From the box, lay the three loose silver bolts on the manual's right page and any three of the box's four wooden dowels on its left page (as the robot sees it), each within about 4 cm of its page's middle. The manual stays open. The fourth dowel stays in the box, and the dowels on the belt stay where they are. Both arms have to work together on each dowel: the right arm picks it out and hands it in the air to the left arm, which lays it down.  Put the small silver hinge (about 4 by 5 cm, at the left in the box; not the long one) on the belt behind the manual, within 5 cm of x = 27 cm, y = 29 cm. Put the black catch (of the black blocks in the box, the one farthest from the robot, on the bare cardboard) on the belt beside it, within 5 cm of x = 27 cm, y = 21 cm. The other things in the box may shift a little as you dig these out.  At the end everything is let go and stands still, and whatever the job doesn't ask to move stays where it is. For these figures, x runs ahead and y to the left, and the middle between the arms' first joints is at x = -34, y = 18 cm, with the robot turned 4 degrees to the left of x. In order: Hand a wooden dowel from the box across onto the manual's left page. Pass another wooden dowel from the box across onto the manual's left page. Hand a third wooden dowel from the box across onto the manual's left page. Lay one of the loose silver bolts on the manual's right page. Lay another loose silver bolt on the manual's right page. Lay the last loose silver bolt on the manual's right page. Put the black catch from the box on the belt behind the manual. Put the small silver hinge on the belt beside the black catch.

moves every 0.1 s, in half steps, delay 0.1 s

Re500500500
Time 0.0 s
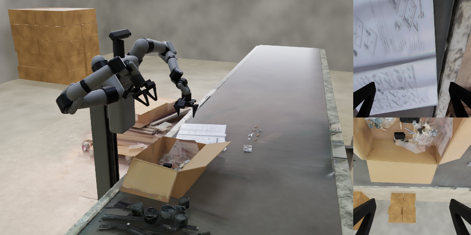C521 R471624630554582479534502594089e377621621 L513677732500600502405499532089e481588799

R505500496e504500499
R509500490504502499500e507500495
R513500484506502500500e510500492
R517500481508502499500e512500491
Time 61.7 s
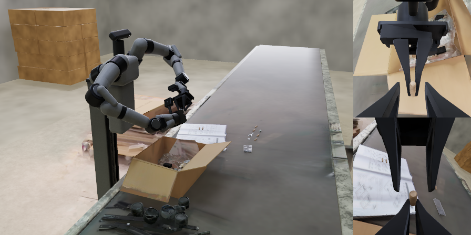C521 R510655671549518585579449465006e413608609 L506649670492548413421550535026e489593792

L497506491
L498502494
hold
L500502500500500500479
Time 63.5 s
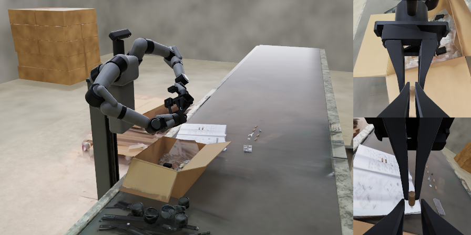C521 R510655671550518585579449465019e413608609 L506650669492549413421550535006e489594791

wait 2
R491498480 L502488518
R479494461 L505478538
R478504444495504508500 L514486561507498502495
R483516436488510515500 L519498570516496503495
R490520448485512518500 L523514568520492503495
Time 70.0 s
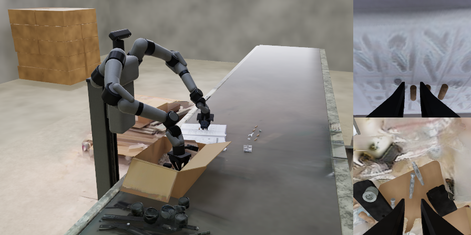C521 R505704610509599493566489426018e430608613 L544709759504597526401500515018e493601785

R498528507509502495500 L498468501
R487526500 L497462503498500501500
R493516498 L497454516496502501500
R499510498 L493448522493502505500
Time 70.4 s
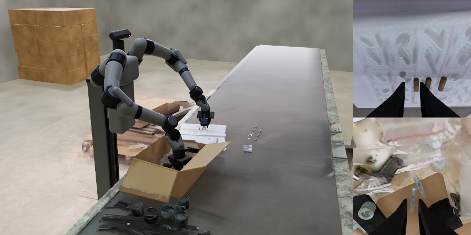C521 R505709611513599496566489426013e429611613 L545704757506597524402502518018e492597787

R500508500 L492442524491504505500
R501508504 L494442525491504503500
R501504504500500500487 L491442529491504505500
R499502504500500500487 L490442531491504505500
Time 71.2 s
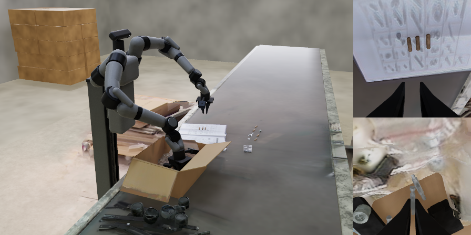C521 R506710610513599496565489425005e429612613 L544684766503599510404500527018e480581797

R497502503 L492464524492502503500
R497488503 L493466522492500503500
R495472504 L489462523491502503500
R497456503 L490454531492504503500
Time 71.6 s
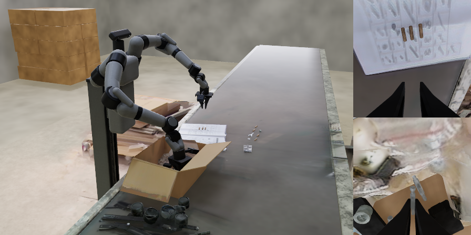C521 R506709611513599497566489425005e429612613 L542677771501600505405500530018e474577801

R494450494 L493452532492502503500
R495468491 L494470519
R495488498 L498486511
R492498501 L496496506
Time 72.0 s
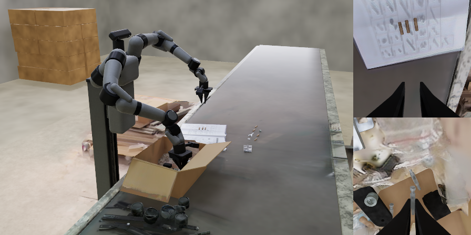C521 R507702611515599496566487426005e428608612 L542671775501600500406500533018e469573803

R492498501 L495498504
R492498501 L495498504
R496498499 L495498504
L495498504
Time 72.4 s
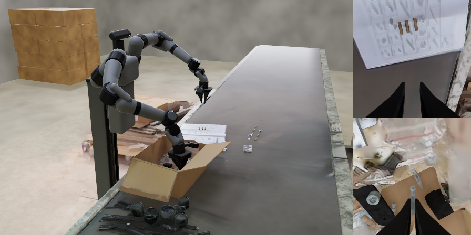C521 R505703611514599496565488425005e428608612 L541671775500600500405500532018e469573803

L499498503
hold
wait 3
R502472506
R503442509
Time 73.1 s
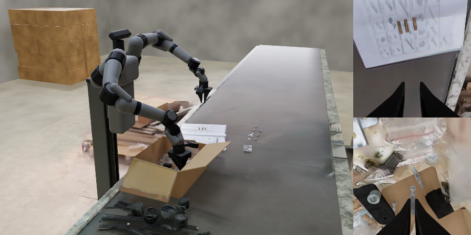C521 R505702611513599497565489425005e427607612 L541670775500600500405500532018e469573803

R519416534502496499496
R526408554500494500496
R531414578502490499496
R534420588502490499496
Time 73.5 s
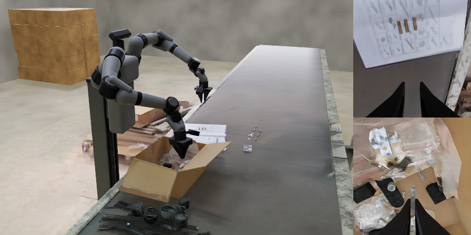C521 R507686618511599497567490426005e428600612 L541670775500600500405500532018e469573803

R538426599504490501496
R541428602504488501496
R536456593504490499496
R533482584502492499496
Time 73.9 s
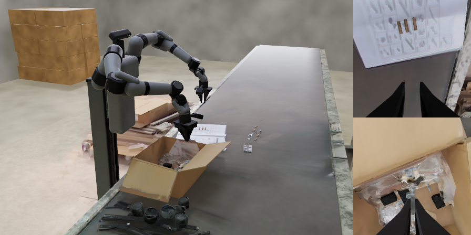C521 R513672636510599500571493430005e435596614 L541670775500600500405500532018e469573803

R527500580503492501496
R522500556502494499496
R522508549499496498496
R526516554499496498496e544512529
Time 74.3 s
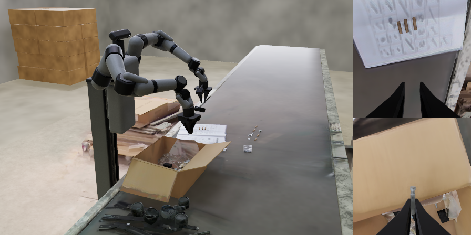C521 R516671650509600502575495434005e444599618 L541670775500600500405500532018e469573803

R530520570e552516537
R524510555502494499496
R529510551
R529520556499496498496
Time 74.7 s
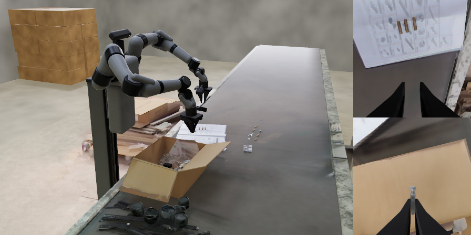C521 R520674661508600503576496435005e451602624 L541670775500600500405500532018e469573803

R529528568502494499496
R525518552501494497496
R525520546
R527526552497496499496e537508544
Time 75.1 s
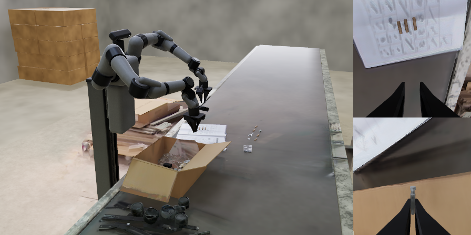C521 R524678672507600505578498438005e458606630 L541670775500600500405500532018e469573803

R529530568502494499496e543508553
R525514557503494497496
R531510555501496496496
R530522559501496497496
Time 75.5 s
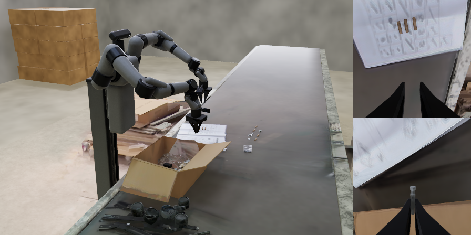C521 R527683682505600505580499440005e464608638 L541670775500600500405500532018e469573803

R530526572501494497496
R521518556501494497496e525498546
R522522554501494497496e524496549
R529524556501496497496
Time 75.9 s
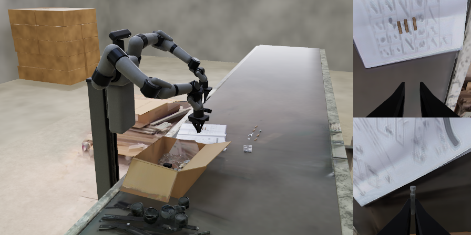C521 R530688693504600507581500442005e469610647 L541670775500600500405500532018e469573803

R533528567501494497496
R521518556502494499496
R515534546
R517548536
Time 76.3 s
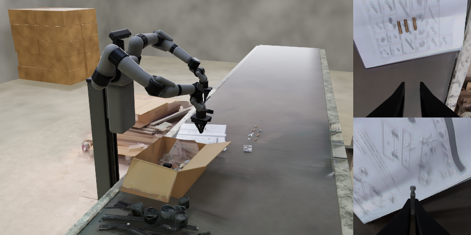C521 R535692703504600507583500444005e473611657 L541670775500600500405500532018e469573803

R509552531
R506542534
R510534526
R506532517
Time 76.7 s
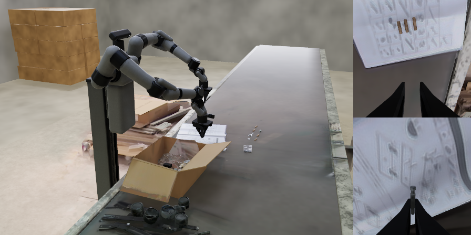C521 R536701707504600507582500443005e474615664 L541670775500600500405500532018e469573803

R505528513
R507520512
R504510511
R503510509
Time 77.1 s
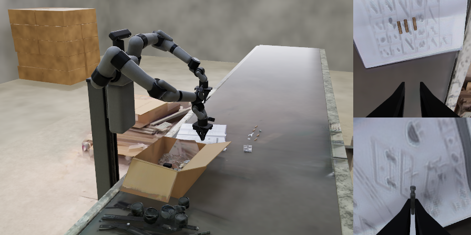C521 R537706708504600507582500443005e475617668 L541670775500600500405500532018e469573803

R506512506
R504514505
R504514505
R505514507
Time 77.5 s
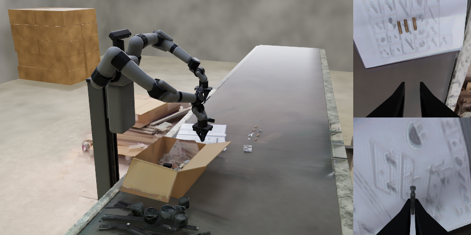C521 R537708709504600507582501443005e475618669 L541670775500600500405500532018e469573803

R504512505
R502506506
R504502505
R504502505501498497514
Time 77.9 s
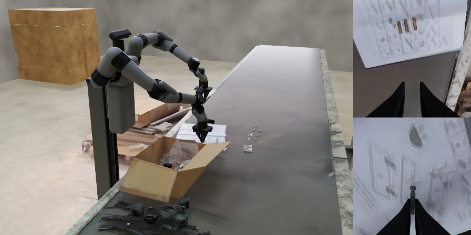C521 R537710709504600507582501443005e475619670 L541670775500600500405500532018e469573803

R504502505501498497511
R503502503499498498509
hold
hold
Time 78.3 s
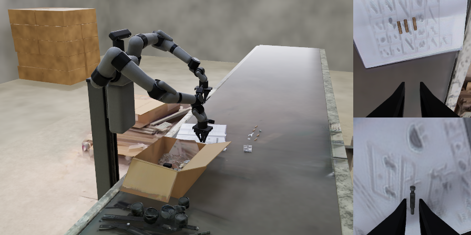C521 R537710709505600507583500444015e474619670 L541670775500600500405500532018e469573803

hold
hold
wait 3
R499482498
R498464494
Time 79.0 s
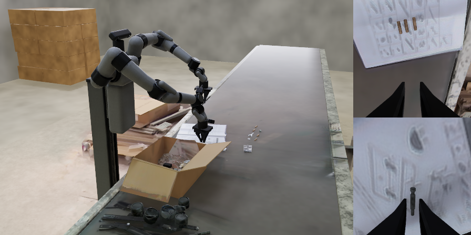C521 R537710710505600507583500444015e475618669 L541670775500600500405500532018e469573803

R496432484
R495414462
R489416429
R484422410497500497500
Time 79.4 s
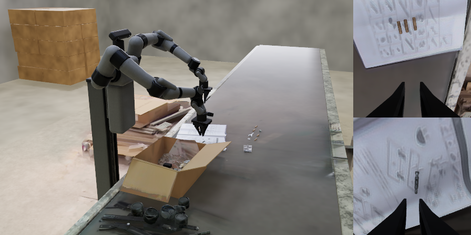C521 R535697708504600508584501446015e474613662 L541670775500600500405500532018e469573803

R481446402
R483464406494502500500
R481472418496500499500
R481482454
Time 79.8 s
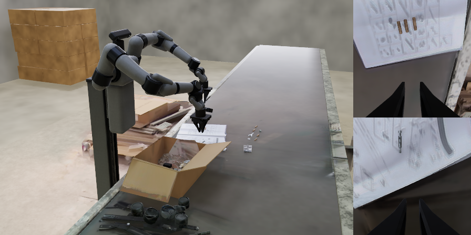C521 R533687692507600506585497447015e470605647 L541670775500600500405500532018e469573803

R485480454
R479476444498498501500e476456464
R477468432e467444457
R491476446
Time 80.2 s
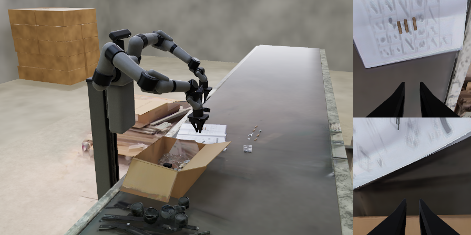C521 R529683682507600505586497449015e465600640 L541670775500600500405500532018e469573803

R489478451498500501500
R477476449
R476468434497496499500
R490476444
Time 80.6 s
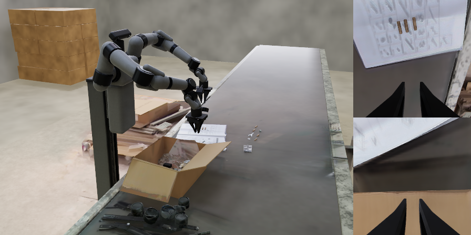C521 R526679672506600504587496450015e460593634 L541670775500600500405500532018e469573803

R486480450
R483476447500498500500
R478468429497498499500
R490476442
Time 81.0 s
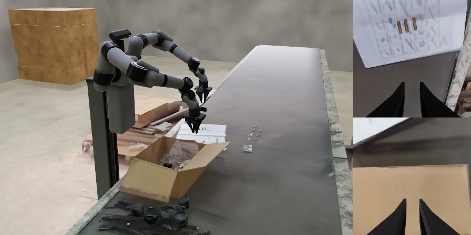C521 R523675662507600503587496451015e454587629 L541670775500600500405500532018e469573803

R487482452497498499500
R483484447
R478480427497498499500
R490482442
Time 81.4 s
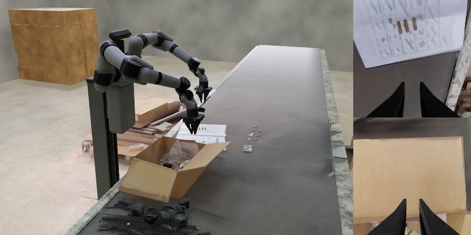C521 R520673651507600502588494453015e448582626 L541670775500600500405500532018e469573803

R487494452497500499500
R483504449497496499500
R478508427
R478520423497500499500
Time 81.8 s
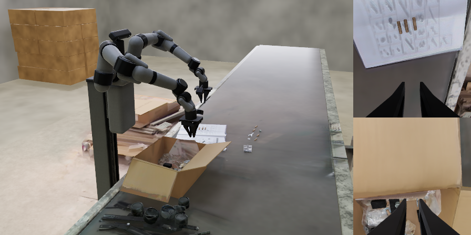C521 R518673641509600500589492455015e442580623 L541670775500600500405500532018e469573803

R484534431497498499500
R479546437
R484532461e486520486
R487530458497502499500e486522486
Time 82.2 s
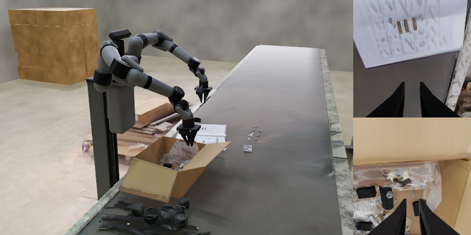C521 R515679629509600499590491457015e438582620 L541670775500600500405500532018e469573803

R487538454497498499500
R482550445
R487530458
R490534465497502497500
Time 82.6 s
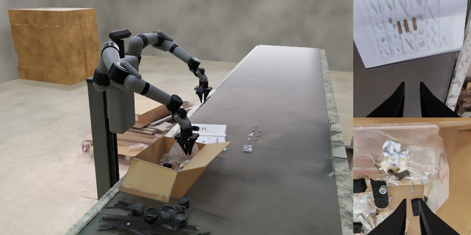C521 R512687621508600498590492458015e437586618 L541670775500600500405500532018e469573803

R495540470
R491548463497500499500
R492538473
R498528484
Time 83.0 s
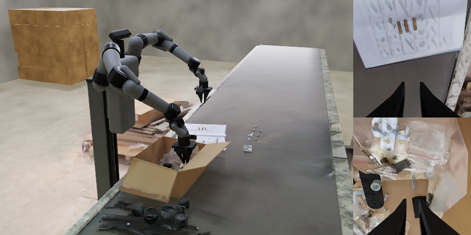C521 R510695614509600497590491458015e436591617 L541670775500600500405500532018e469573803

R505522496
R508520499
R508516499
R508512497
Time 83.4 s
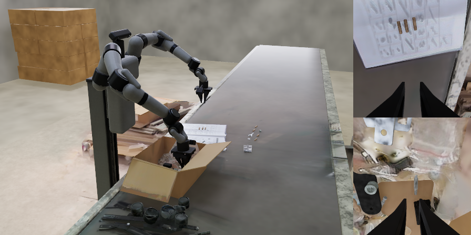C521 R509701613508600496590491458015e437594617 L541670775500600500405500532018e469573803

R508510497
R509508497
R508506497
R508506499
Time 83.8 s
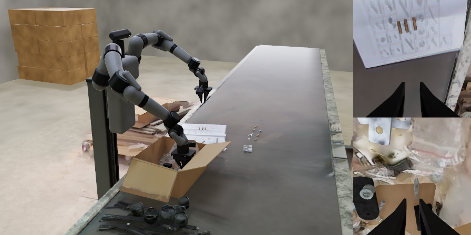C521 R509704612508600496590491458015e438596617 L541670775500600500405500532018e469573803

R508506499
R508502497
R508496499
R509494497
